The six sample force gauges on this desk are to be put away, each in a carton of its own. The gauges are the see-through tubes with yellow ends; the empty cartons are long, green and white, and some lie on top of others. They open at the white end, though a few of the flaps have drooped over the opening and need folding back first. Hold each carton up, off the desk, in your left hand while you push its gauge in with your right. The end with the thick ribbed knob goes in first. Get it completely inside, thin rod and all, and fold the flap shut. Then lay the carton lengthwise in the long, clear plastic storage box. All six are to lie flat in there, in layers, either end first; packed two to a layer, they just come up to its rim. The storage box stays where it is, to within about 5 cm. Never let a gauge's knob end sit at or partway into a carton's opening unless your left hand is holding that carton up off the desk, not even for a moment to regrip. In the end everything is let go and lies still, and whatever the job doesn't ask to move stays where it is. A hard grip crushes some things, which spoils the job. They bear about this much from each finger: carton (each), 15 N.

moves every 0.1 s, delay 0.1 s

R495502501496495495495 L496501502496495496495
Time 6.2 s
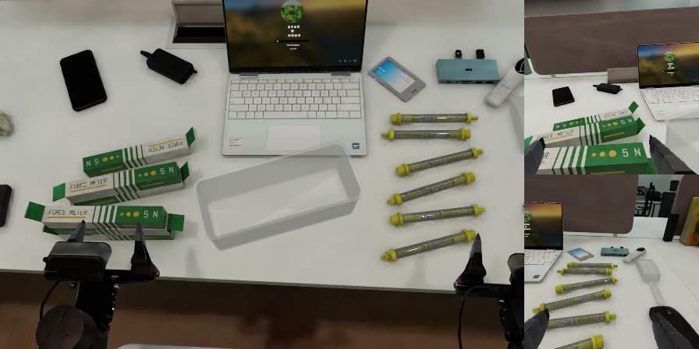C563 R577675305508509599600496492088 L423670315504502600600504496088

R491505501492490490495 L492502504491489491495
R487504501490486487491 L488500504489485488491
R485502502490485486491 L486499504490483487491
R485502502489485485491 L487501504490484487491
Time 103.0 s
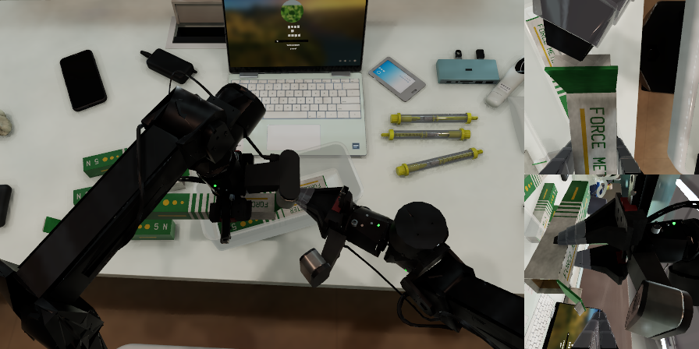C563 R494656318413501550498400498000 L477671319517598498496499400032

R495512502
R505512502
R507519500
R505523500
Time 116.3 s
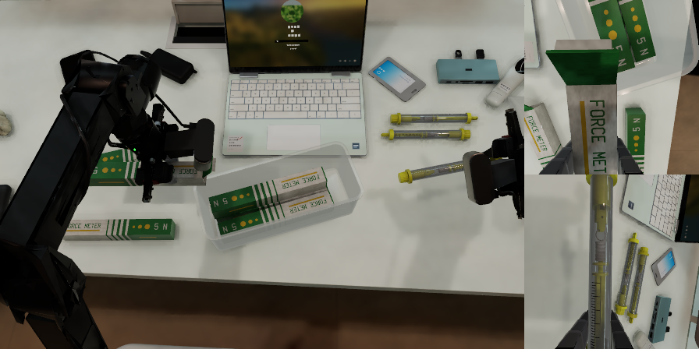C563 R573683341455575548483440578017 L447679337518598499496499400032

R479487491517502504490 L530491480500499500500
R480487490517502504490 L529491480
R480487490517502503490 L529491481
R479486490517502503490 L530491482499499501500
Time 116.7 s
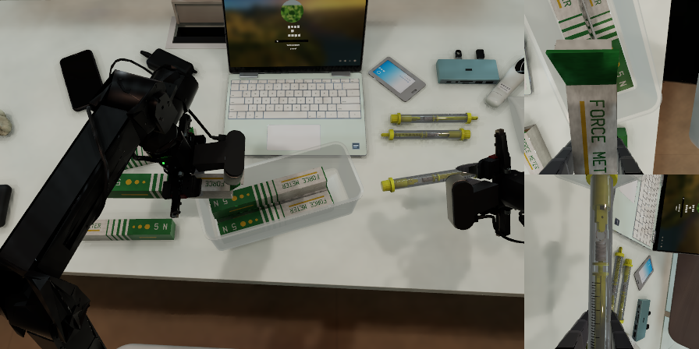C563 R564680335454562564487424564017 L461675329518598499496500400032

R480487490517503503490 L530492481
R482487491516503502490 L529491481
R479485489519504502490 L527492482
R475483485522505503490 L527491483
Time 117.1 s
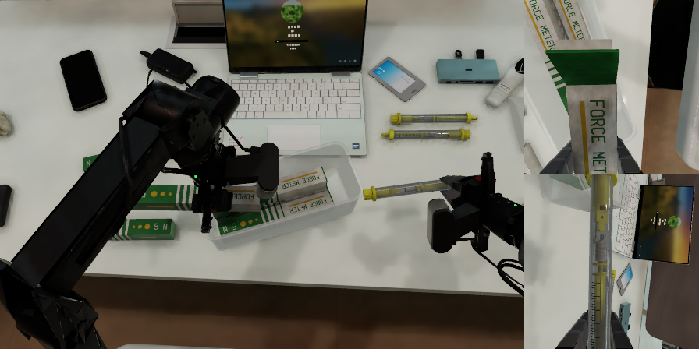C563 R557678330454550574490415551017 L471673322517598498495499400032

R473482483524505504490 L516494489
R475480484524505504490 L504497496
R486483493517505503490 L497499501
R488484495515505503490 L497499501
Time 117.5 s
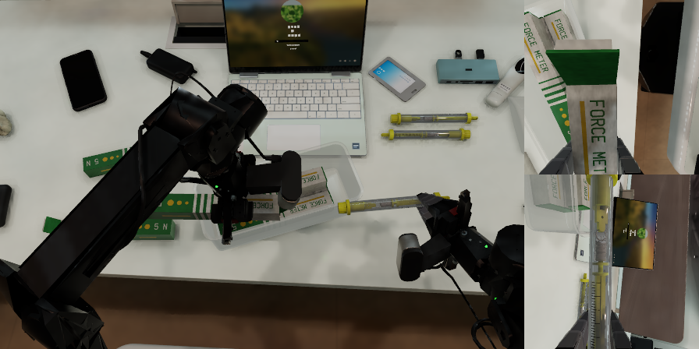C563 R546675322456529585493405529017 L477671318518598498496499400032

R486486493515505503490 L497500501
R484486491515503503490 L498500500
R491485496512504503490 L498500500
R493486498510504503490
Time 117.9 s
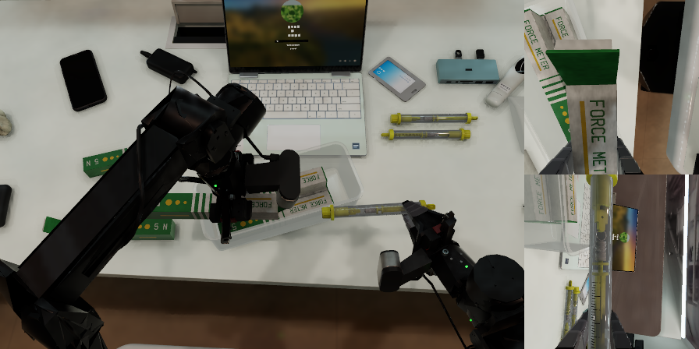C563 R539672318458515590495401514017 L477671318517599498496499400032

R492490499509503502490
R492491499508502502490
R494490500507502502490
R495490500507502502490
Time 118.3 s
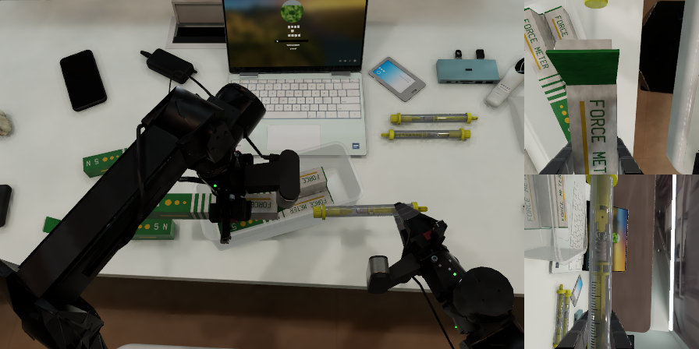C563 R536672318459509591496400508017 L477671318517599498496499400032

R495491499507502502490
R495491499507502501490
R496491500506502501490
R499492501504502501490
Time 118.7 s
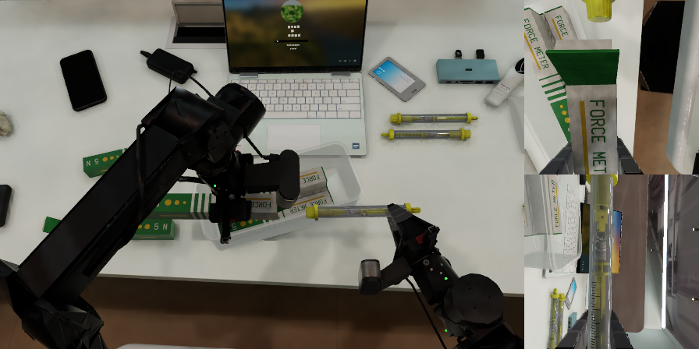C563 R534671317460505591496400503017 L477671318517599498496499400032

R501493501503502502490
R501494501503501502490
R501494501503501501490
R501494501
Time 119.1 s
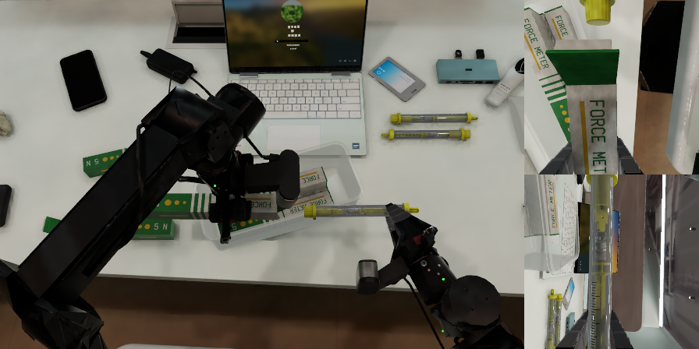C563 R533671317460503592496400502017 L477671318517599498496499400032

R502494501
R501494500
R500496500
hold
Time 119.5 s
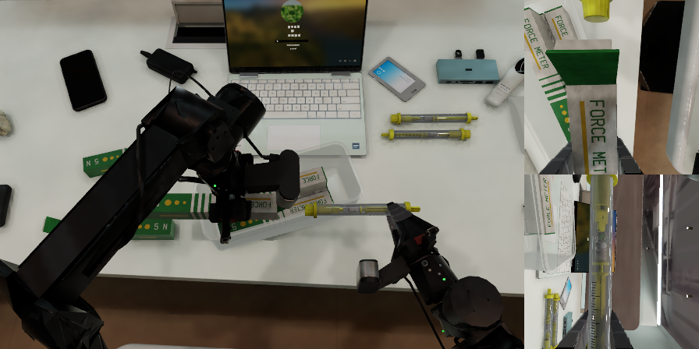C563 R534670317461501592497400500017 L477671318517599498496499400032

hold
hold
R491500501500501502490
R482501501500501503490
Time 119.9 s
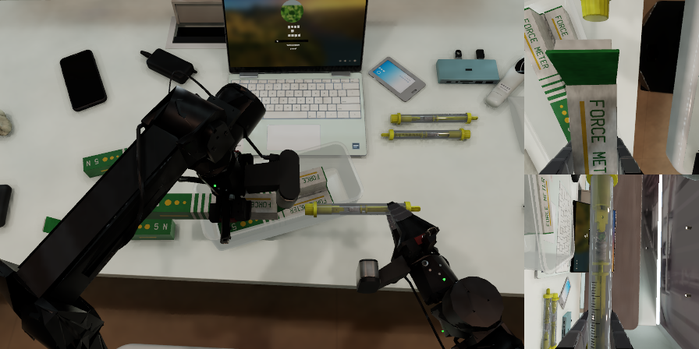C563 R533670317461501592497400500017 L477671318517599498496499400032

R481499501500501504490
R484497501500501503490
R486498501
R487499501
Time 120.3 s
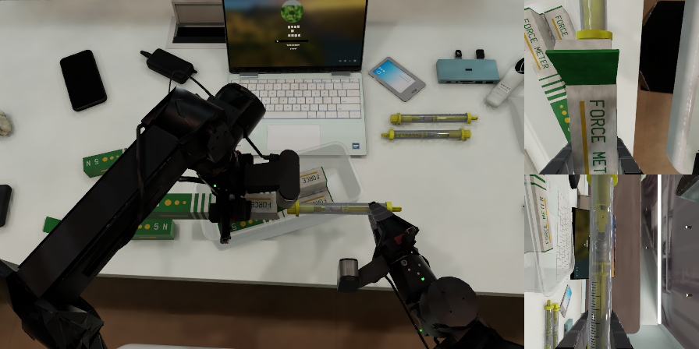C563 R526670318461501592499400500017 L477671318517599498496499400032

R488499501
R487499501
R487500500
R487500500
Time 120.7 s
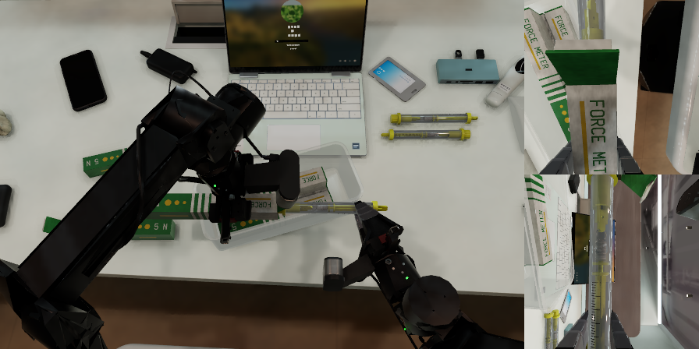C563 R521670318461501592499400500017 L477671318517599498496499400032

R477499501
R467499501
R477499500
R478499500
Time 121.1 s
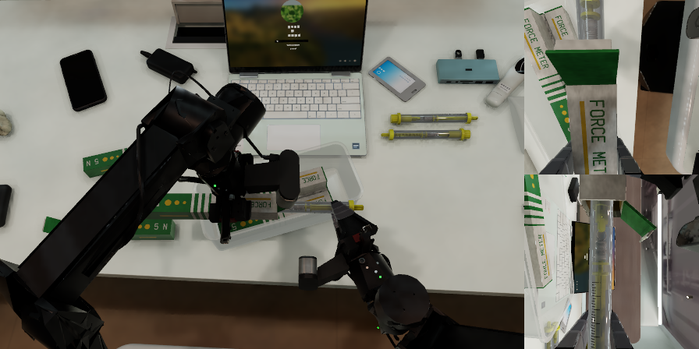C563 R511670318461501592499400500017 L477671318517599498496499400032

R472500501
R469500500
R470500501
R470500501
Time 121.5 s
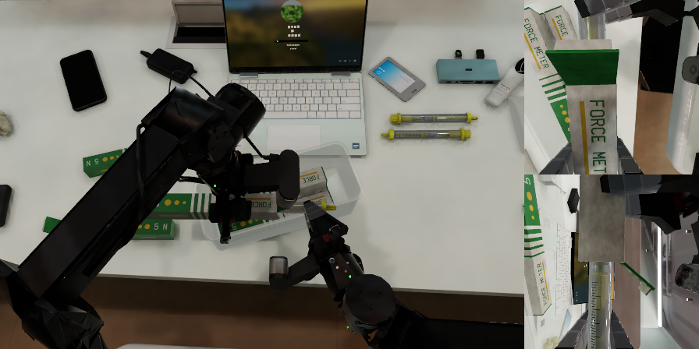C563 R500670319461500592499400500017 L477671318517599498496499400032

R477501500
R490502500500501499515
R498503501500501499515
R500502500500501499512
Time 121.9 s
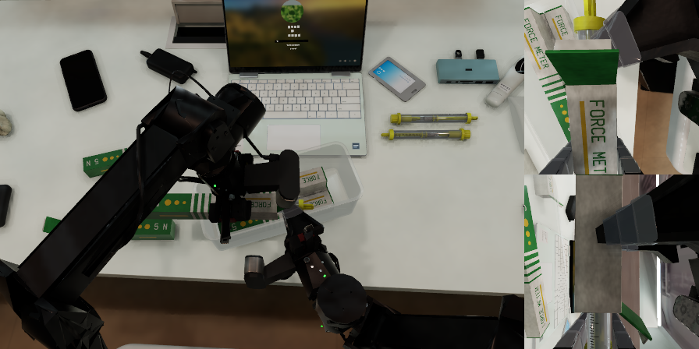C563 R493670319462500593499400499030 L477671319517599498496499400032

hold
hold
hold
hold
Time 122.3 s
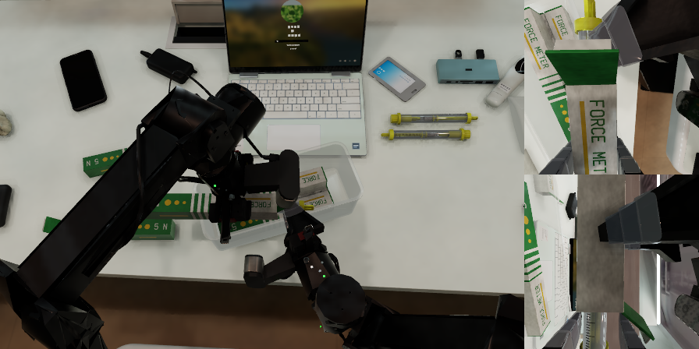C563 R493670319463500593499400499031 L477671319517599498496499400032

R508503499500495500500
R514505498500491500500
R511502498500492500500
R505498496500487501500
R504498494500482500500
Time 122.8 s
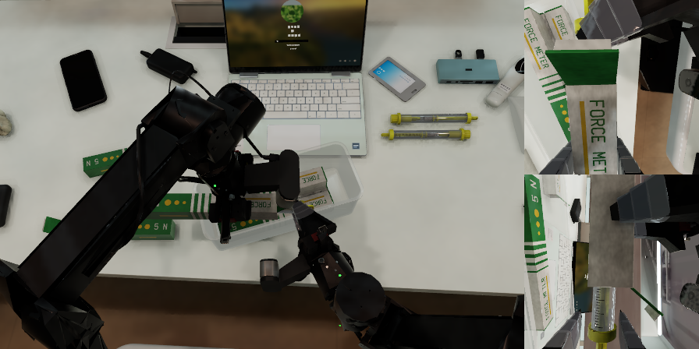C563 R497671318453500588498400499031 L477671319517599498496499400032

R505500493500478500500
R503501491499477499500
R503502491499477499500
R503502491499478499500
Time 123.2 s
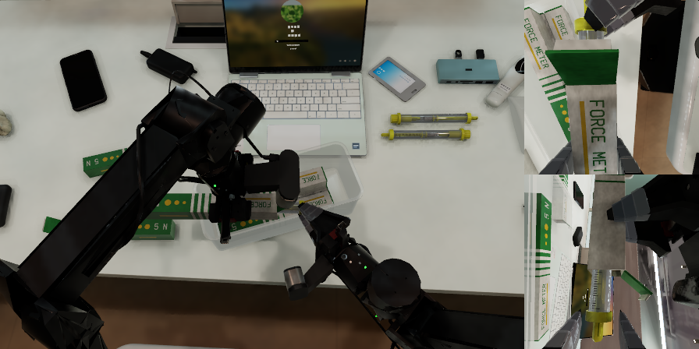C563 R500670317432500573498400498031 L477671319517599498496499400032

R502503492499484499500
R502502491499484499500
R503503492499482499500
R503503493499485499500
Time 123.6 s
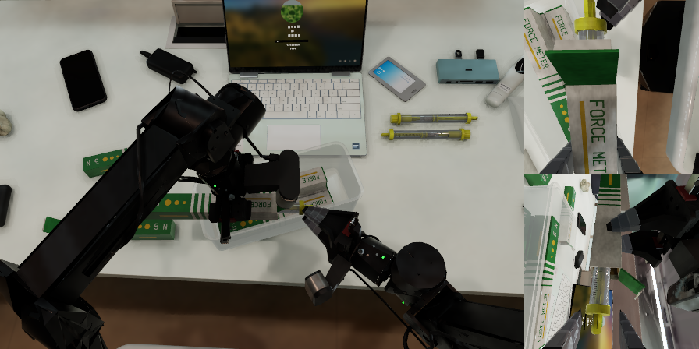C563 R502670315418500557498400498031 L477671319517599498496499400032

R500503494499491499500
R499503497499497499500
R500503499
R500502499
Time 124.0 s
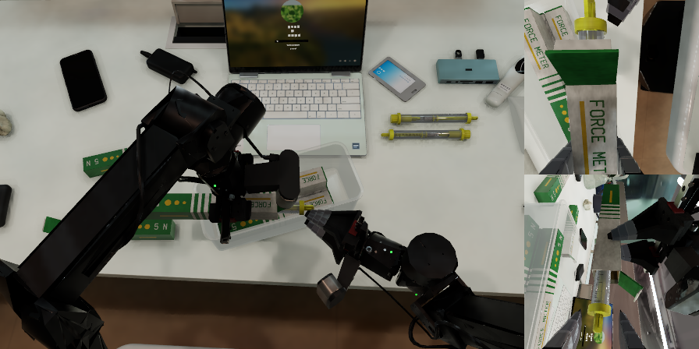C563 R502670314414500551498400498031 L477671318517599498496499400032

R500503499
R501502500
hold
hold
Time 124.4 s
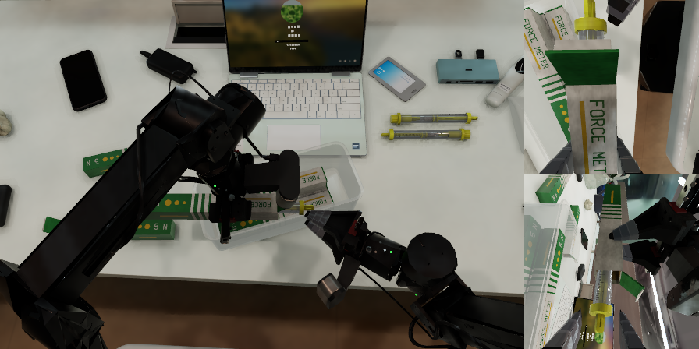C563 R502671314414501551498400499031 L477671318517599498496499400032

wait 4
R501499509
R502498518
R501498514500500500474
R500500505499499500474
R499501500499499500486
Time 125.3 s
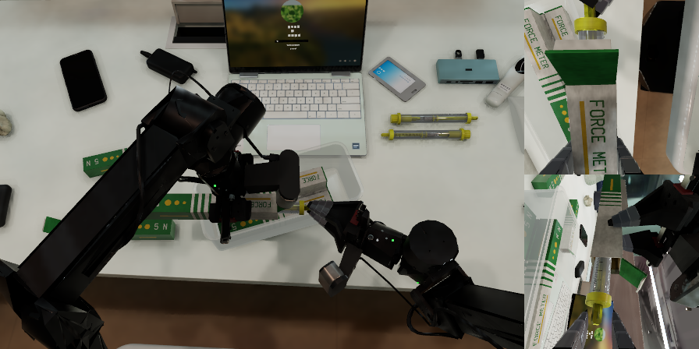C563 R503670318414501552498400498014 L477671318517599498496499400032

hold
hold
hold
R496497500
R493493500
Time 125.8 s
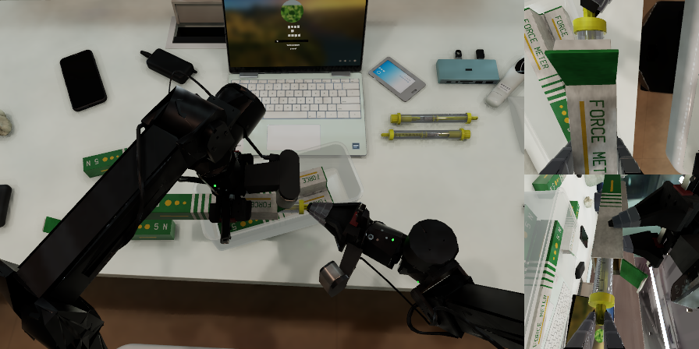C563 R503670318414501551498400499008 L477671318517599498496499400032

R489494500
R485496500
R483498501
R483499501
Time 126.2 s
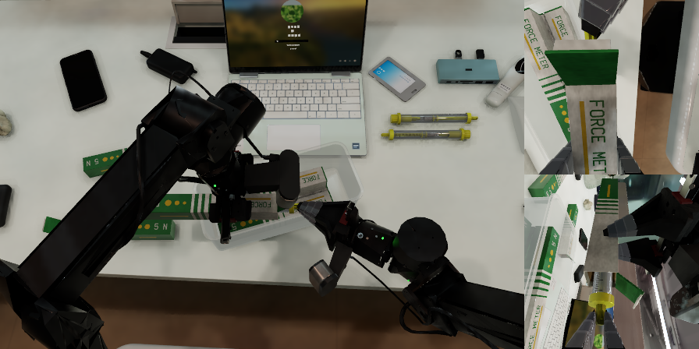C563 R498669318414502551497400499008 L477671318517599498496499400032

R486499502
R489500502
R491501502
R492502501
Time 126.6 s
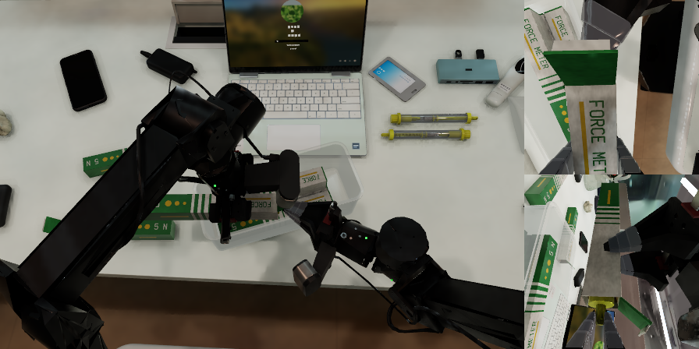C563 R493669318414502551497400500008 L477671318517599498496499400032

R495501501501501501508
R498501500500501501508
R500500500500500500506
R501498500
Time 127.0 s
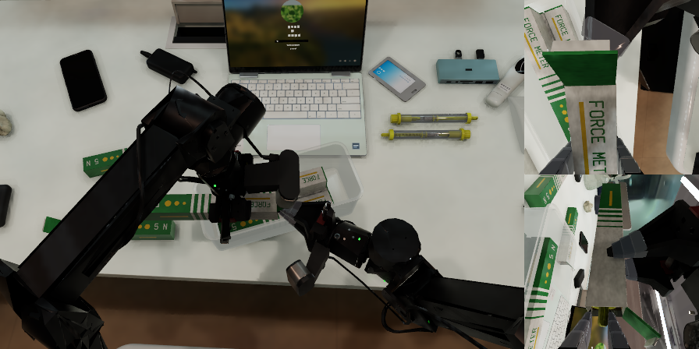C563 R491670319414502551497400500015 L477671319517599498496499400032

hold
R500498499
R509498500
R518498500
R519498500
R514498500
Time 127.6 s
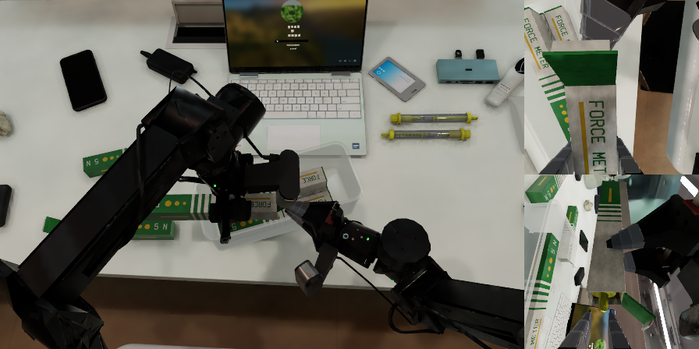C563 R496670318414502551498400499015 L477671318517599498496499400032

R507499499500500500485
R503500500500500500485
R501500500500500500495
hold
